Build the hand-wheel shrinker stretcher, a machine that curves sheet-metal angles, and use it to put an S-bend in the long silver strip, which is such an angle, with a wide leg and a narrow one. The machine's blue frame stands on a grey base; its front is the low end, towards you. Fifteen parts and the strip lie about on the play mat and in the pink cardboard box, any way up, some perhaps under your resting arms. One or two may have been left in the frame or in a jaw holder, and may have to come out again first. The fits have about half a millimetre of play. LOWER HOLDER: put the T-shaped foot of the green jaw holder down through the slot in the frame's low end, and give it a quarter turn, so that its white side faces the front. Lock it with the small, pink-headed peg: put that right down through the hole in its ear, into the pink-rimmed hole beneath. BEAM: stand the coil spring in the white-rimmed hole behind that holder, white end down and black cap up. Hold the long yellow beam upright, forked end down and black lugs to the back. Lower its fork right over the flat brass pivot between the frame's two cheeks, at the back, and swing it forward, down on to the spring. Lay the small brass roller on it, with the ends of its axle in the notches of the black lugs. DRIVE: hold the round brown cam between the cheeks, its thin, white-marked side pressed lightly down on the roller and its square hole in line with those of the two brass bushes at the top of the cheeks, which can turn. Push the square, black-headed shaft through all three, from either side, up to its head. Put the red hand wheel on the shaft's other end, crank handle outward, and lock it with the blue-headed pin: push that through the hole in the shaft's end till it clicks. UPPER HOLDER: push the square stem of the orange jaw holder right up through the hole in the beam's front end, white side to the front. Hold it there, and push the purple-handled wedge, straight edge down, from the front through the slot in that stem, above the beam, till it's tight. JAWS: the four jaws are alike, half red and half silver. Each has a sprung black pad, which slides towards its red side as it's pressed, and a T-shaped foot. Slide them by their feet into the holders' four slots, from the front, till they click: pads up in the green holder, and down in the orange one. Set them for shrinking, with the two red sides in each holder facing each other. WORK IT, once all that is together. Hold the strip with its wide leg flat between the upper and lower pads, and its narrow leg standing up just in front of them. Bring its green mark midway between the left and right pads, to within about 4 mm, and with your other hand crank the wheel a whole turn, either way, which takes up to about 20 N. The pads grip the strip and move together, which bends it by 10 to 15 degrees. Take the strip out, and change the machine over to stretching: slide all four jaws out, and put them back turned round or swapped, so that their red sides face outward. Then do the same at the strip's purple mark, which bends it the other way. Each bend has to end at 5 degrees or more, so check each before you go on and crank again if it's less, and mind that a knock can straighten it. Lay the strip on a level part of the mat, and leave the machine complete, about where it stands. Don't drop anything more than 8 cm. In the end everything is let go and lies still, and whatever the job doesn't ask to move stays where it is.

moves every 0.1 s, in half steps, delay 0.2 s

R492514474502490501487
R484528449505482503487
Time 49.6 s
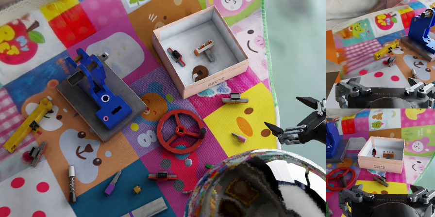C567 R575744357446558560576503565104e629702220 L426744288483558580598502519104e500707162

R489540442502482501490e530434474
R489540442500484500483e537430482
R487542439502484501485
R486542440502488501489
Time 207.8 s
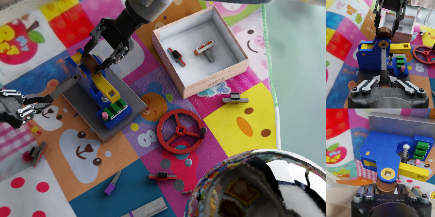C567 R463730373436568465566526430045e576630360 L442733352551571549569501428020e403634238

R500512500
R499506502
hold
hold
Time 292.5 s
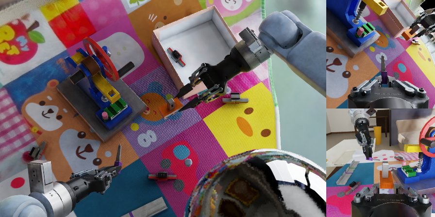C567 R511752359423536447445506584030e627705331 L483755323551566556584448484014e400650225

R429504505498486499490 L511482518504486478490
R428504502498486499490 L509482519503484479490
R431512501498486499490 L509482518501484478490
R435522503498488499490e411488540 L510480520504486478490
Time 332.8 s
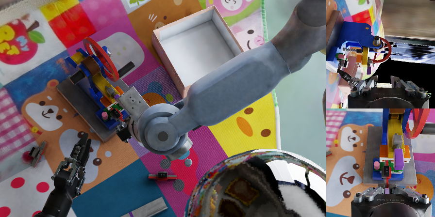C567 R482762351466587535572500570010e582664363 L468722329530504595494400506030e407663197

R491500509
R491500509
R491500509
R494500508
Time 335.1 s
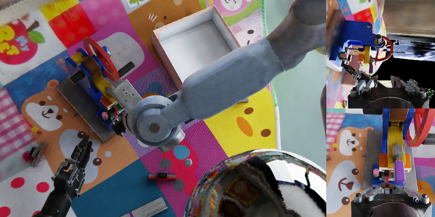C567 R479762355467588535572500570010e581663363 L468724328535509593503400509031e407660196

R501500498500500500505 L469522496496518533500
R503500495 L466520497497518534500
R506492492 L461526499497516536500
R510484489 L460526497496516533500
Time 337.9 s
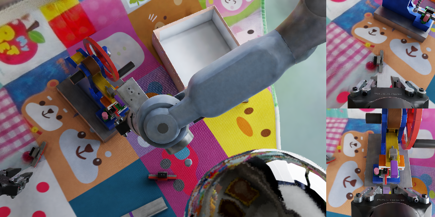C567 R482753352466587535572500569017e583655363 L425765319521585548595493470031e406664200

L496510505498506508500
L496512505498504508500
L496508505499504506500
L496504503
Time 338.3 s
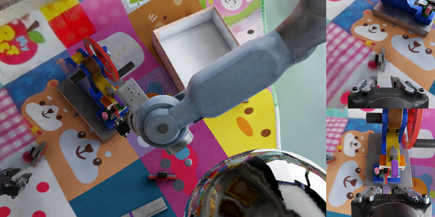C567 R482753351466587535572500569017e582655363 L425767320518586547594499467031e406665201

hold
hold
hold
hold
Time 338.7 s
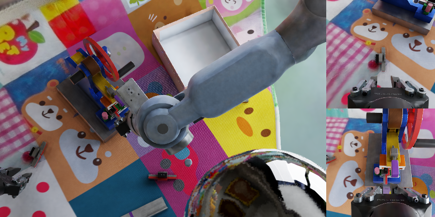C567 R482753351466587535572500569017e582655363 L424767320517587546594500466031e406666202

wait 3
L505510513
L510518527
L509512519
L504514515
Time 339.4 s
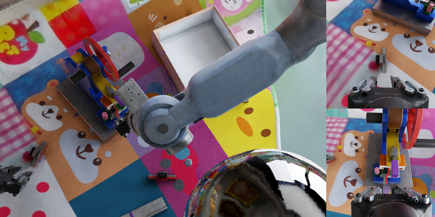C567 R482753351466587535572500569017e582655363 L425769322517587546594500465031e405668204

L501518516
L508520517502500501500
L502512510
L502510505
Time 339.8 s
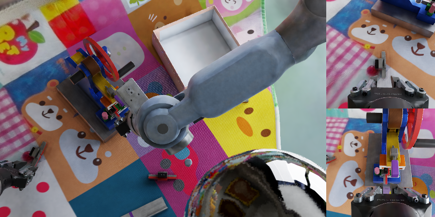C567 R482753351466587535572500569017e582655363 L426772326517587547594500465031e405672207

L502512505
L502514505e496496514
L503512504e495494511
L500508504
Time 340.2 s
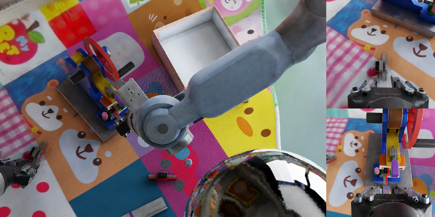C567 R482753351466587535572500569017e582655363 L427774327517587547594501465031e405674209

L501508507
L503508504
L501504503
hold
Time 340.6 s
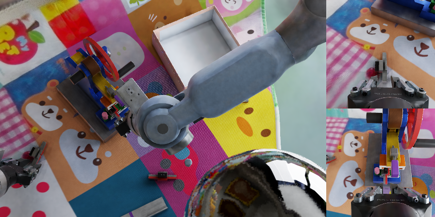C567 R482753351466587535572500569017e582655363 L427776328517587547594501465031e405674210

hold
L501502498500498500469
L501502498500498500469
L504502497499500497480
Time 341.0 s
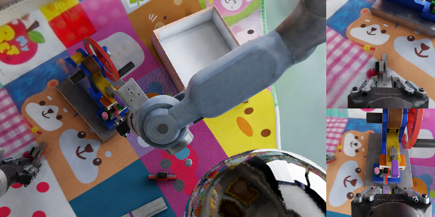C567 R482753351466587535572500569017e582655363 L427776328516586548594501466021e405674210

L504500497499500497490
L503500499500500500490
L503500499500500500490
L503500499
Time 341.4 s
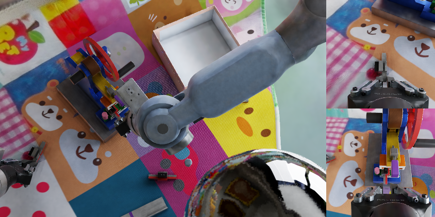C567 R482753351466587535572500569017e583655363 L427776328516587547594501466010e405674210

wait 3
R504498500490502511500 L503496499
R509496500481504522500 L503490499
R528490506478506527500 L502476501
R535484501478504529500 L498464504
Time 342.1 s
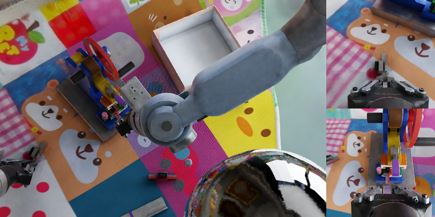C567 R483753351460587529572510568017e591656362 L427776328517587547594500466010e405673210

R543484502479504526500 L510444498503496493490
R543484502481504522500 L527434488504492486490
R535488501486504516500 L523444489503492488490
R541486502483504518500e593514453 L533456487505488480490
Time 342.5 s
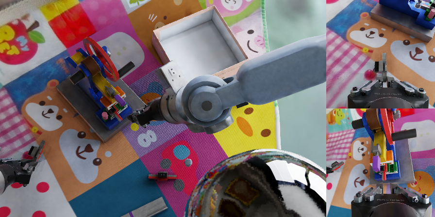C567 R490749351444581518570535563017e615658356 L430767326520586548595495469010e405669207

R548480500477504525500e612514435 L541460479506484472490
R559480510477508525500 L548462472505482469490
R553480505479506526500 L554462470505482469490
R533490504489504515500 L535478481504490482490
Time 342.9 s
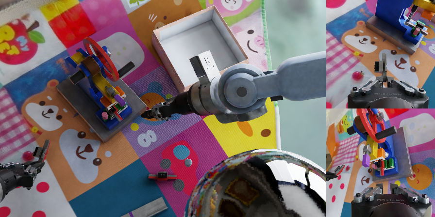C567 R497746351433574509565552556017e632659348 L437759323529580553595481477010e406664201

R530496507487504514500 L538482480502490481490
R529488505482504520500 L552474478504484473490
R533500515487506514500 L541482477502490481490
R521502507487504514500 L545484479502490481490
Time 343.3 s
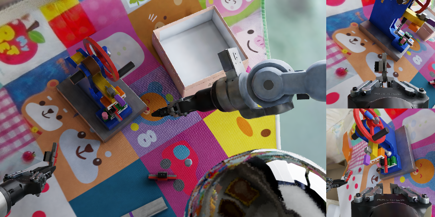C567 R504742351422562501556569546017e644659337 L447753319537571560592463487010e408657196

R515498505482504520500 L556474484504484473490
R519506511485506513500 L546484482502490481490
R513510510494504504500 L548484487503490479490
R505504504 L559476492505484471490
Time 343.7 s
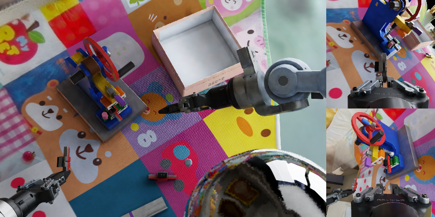C567 R507741351415553497548580537017e649659332 L457749315542564564586450493010e409652193

R505504504 L544484490502490481490
R505504504 L545486494502490481490
R505502504 L551478504505482471490
R503502504 L568482505503482464490
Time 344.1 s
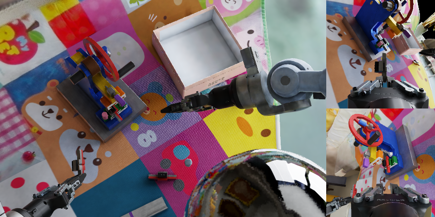C567 R507741351415552497548580536017e649659332 L465746315545556569579439498010e409651192

L567482513505484465490
L559484525504482467490
L552486531504482467490
L548488538504482467490
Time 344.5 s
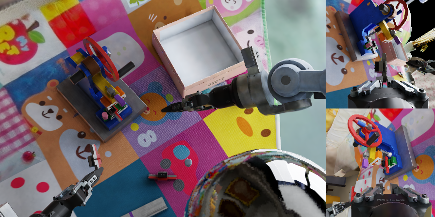C567 R508741351415552497548580536017e649659332 L476741318547543577562422505010e408655195

L542492542504482467490
L535494547505482465490
L530498549505482465490
L523504550506482468490
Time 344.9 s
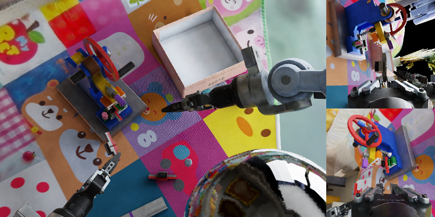C567 R508741352415552497548580536017e649659332 L485739326545529585540409509010e407668201

L518506550504482469490
L512510550504480469490e526586519
L508508545505482469490e529582514
L503510528503488479490
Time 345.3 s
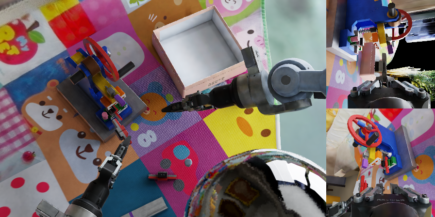C567 R508741352415552497548580536017e649659332 L490739338538514592513401509010e409685207

L495514520502492490490
L494512522502494492490
L495514520502494492490
L494508517503496495490
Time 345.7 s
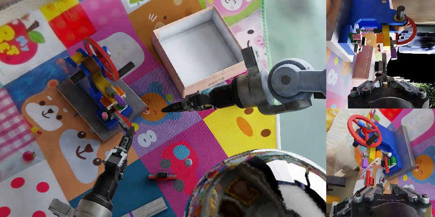C567 R508741352415552497548580536017e649659332 L490741342533508594501400508010e413695210

L496510514500496496490
L494506513500496496490
L497504512503496495490
L497506512
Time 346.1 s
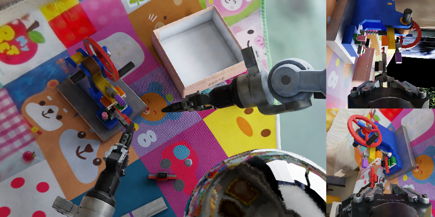C567 R508741352415552497548580536017e649659332 L490743345531506595497400508010e415699211

L497508512500498496490
L497502507
L496498505
L496496503
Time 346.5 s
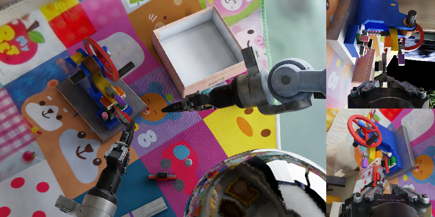C567 R508741352415552497548580536017e649659332 L490745347530505595494400507010e416701212

L496496503
hold
hold
hold
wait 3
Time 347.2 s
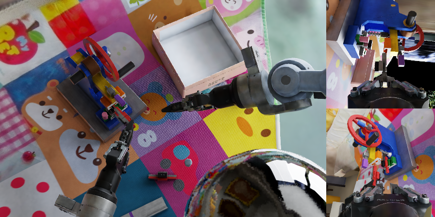C567 R508741352415552497548580536017e649659332 L489744347530505595494400507010e416702212

L499500502502498501490
L496498503503496499490
L496500503
hold
L495502506
L494502508
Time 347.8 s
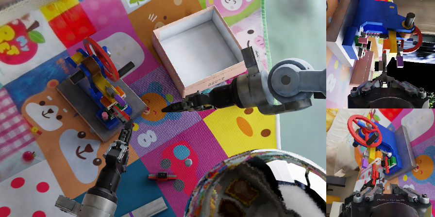C567 R508741352415552497548580536017e649659332 L489744347528504596494400506010e416702212

L490500511
L493500510
L494500508
hold
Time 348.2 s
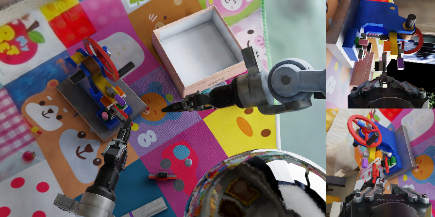C567 R508741352415552497548580536017e649659332 L487744349528504596494400506010e416702213

hold
hold
L494500508
L488500512
L485500513
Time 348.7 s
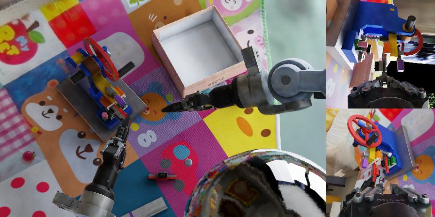C567 R508741352415552497548580536017e649659332 L487744350528504596493400506010e416702213

L492500507
L494500508
L493498510
L490498511
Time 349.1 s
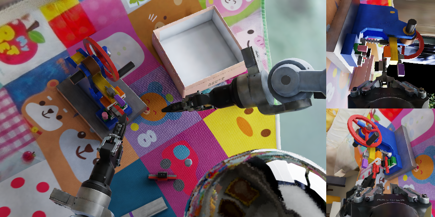C567 R508741352415552497548580536017e649659332 L485745351528504596494400506010e416702214

L490498511
L491498509
L493496506
L495498502
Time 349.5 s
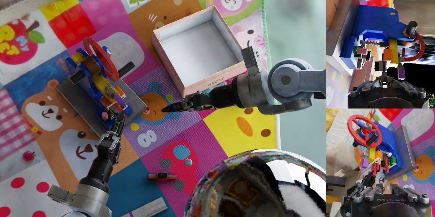C567 R508741352415552497548580536017e649659332 L484745353528504596493400506010e416702214

L495498502
L495498502
L495498502
L495498502
L496498503
L496498503
L496498503
L496498503
L496498503
L496498503
hold
L504498497
